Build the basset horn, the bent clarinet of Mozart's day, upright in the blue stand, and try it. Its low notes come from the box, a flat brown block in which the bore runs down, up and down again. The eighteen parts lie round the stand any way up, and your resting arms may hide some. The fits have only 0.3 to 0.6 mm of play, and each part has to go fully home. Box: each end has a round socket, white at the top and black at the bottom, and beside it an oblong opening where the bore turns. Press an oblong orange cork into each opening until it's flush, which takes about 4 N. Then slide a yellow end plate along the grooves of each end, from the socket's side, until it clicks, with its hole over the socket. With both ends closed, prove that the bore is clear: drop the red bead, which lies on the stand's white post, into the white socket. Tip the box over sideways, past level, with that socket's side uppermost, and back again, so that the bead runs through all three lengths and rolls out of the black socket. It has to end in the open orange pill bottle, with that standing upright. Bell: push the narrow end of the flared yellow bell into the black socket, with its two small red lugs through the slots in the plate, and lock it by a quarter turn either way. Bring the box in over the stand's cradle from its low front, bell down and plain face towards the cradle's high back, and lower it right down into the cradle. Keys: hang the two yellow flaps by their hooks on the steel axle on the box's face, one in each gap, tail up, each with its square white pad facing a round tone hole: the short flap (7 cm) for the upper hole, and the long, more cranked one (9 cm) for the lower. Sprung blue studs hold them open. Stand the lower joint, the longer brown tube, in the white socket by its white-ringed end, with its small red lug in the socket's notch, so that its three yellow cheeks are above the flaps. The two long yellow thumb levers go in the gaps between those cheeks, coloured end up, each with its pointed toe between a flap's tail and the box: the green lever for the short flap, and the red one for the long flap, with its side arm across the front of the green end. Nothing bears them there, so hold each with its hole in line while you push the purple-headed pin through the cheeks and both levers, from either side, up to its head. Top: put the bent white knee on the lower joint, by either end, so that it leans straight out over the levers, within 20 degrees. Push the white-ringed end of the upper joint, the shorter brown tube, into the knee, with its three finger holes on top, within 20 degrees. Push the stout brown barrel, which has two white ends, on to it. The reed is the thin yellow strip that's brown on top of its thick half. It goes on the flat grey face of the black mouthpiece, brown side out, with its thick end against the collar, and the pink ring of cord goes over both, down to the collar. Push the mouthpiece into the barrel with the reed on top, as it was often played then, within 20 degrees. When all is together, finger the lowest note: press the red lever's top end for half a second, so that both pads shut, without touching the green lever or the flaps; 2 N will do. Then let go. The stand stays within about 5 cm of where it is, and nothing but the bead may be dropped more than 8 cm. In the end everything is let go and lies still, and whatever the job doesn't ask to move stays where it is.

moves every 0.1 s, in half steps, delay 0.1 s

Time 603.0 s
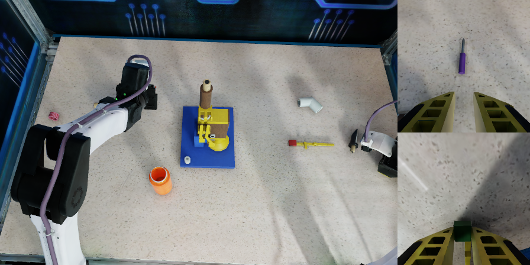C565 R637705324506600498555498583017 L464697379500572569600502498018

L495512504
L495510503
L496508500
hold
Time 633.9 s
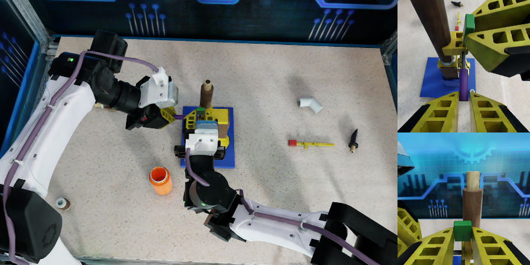C565 R507643333500489599600501500017 L492652333575566500501498400009

L513502500
L509502500
L507502501
L506502499
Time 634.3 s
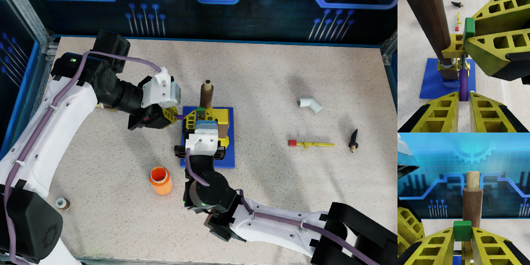C565 R507643333500489599600501500017 L493652333575566500501498400009

L506502499
L504502500
L504502500
hold
hold
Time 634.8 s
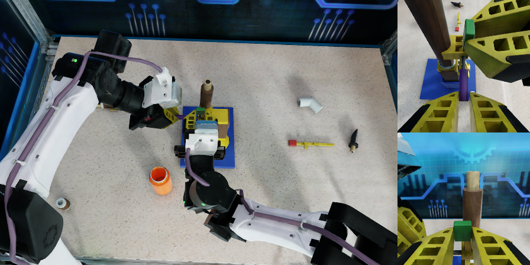C565 R507643333500489599600501500017 L493652333575566500501499400009

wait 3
R498502501500500500514
R498504501500500500508
R497504490500500500506
R497506479
R500508471
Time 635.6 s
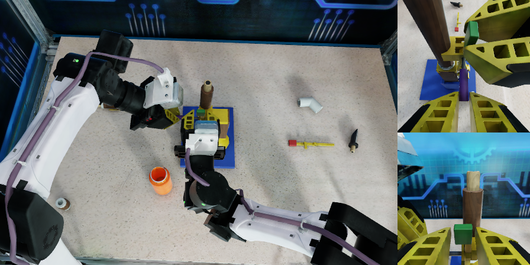C565 R506643333500489599600501500025 L494652333575566500500499400009

R502508463
R509510464
R516512468
R519510471498506501500
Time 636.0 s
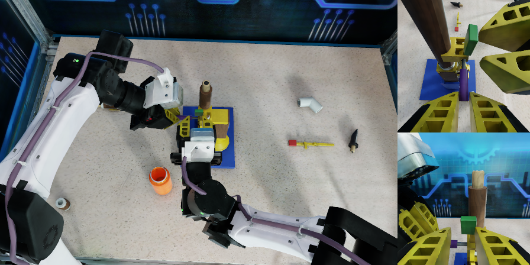C565 R504643329497489599600501503025 L494652333575566500500499400009

R520508473498508501500
R521510474498508501500
R521510474498508501500
R522512481497508499500
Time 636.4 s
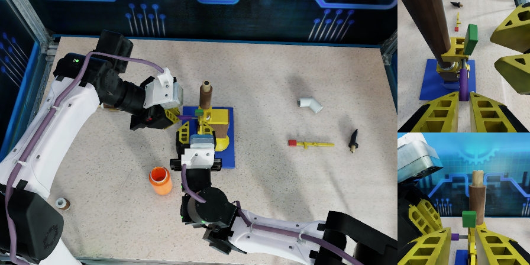C565 R504644326497489599600501503025 L494652333575566500500499400009

R520510486497508499500
R520508490497508499500
R520510490497508499500
R518510491499506498500
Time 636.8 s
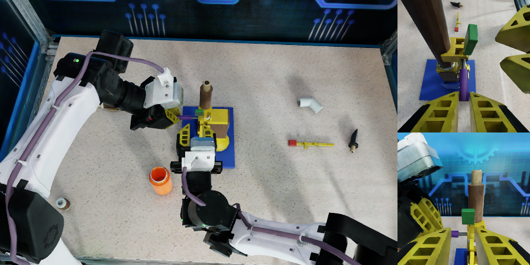C565 R504644325498489599600502503025 L494653333575566499500499400009

R518510491499506498500
R514508493
R509502496
R505500497
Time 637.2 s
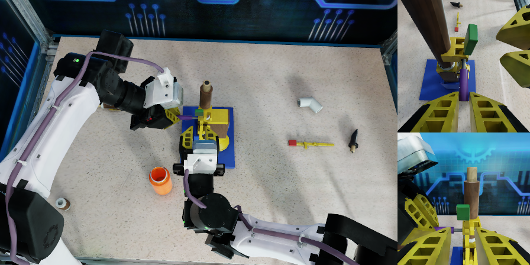C565 R506645324500489599600500501025 L494653333575566499500499400009

hold
hold
hold
hold
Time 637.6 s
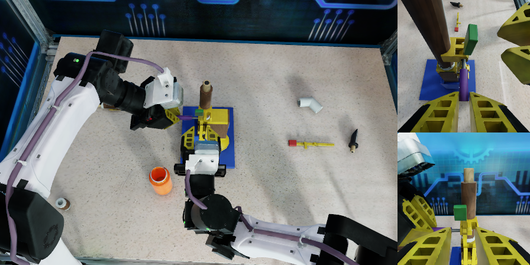C565 R507644324501489599600501500025 L494653333575566499500499400009

hold
R523488507498500486514
R550476511492500470514
R546474513492500470508
R549478519491498462500
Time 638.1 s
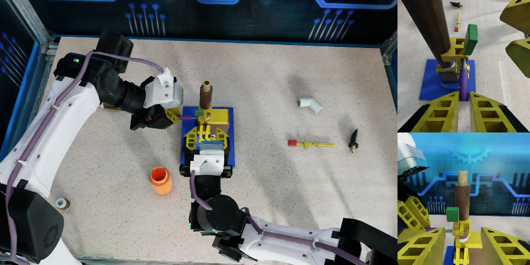C565 R512641323501490599600497499038 L494653333575566499500499400009

R542500522486494449500
R544522523482492435500
R546524522480492434500
R543530519478490435500
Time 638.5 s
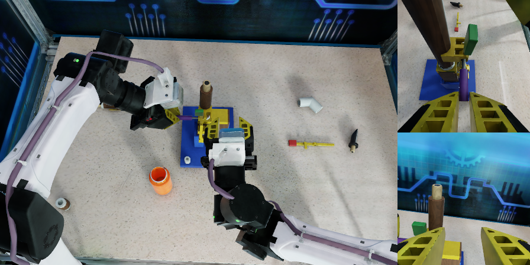C565 R522635325502493600598481497038 L494653333575566499500499400009

R540540518475490434500
R540552518472488433500
R539560517471488434500
R536564516468488438500
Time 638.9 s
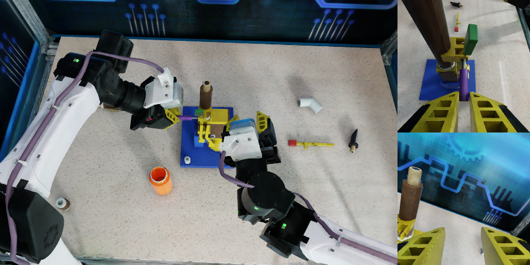C565 R532636327500501600590457501038 L494653333575566499500499400009

R536566514466488439500
R537568513465488441500
R538568510464488444500
R538566510463486447500
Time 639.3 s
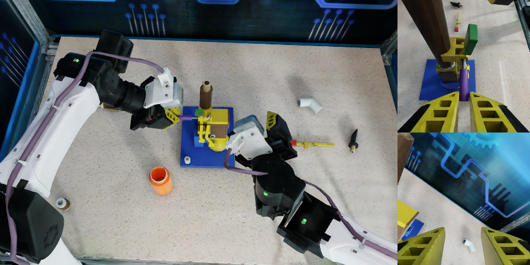C565 R539642329499514599575435510038 L494653333575566499500499400009

R537566509462486449500
R537564507461486452500
R536558505460486455500
R536550505459486457500
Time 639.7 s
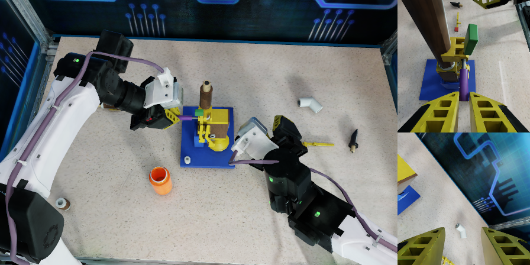C565 R546651330500532595557422526038 L494653333575566499500499400009

R536542505459486462500
R536538505459486466500
R537544502458486467500
R537548498453486467500
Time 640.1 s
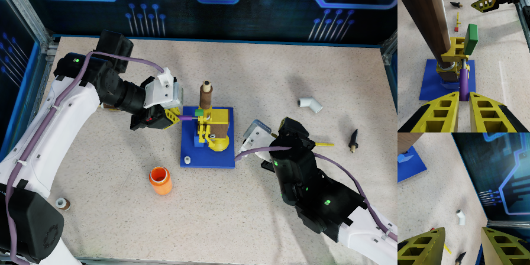C565 R553658331503548588540419543038 L494653333575566499500499400009

R536552496449484469500
R535556494446484471500
R537560489444484471500
R537560484443484474500
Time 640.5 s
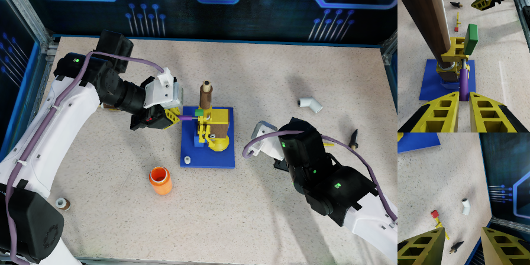C565 R560663331507564577526424560038 L494653333575566499500499400009

R537556480441484479500
R535550481440484482500
R535548481439484485500
R532546483437484488500
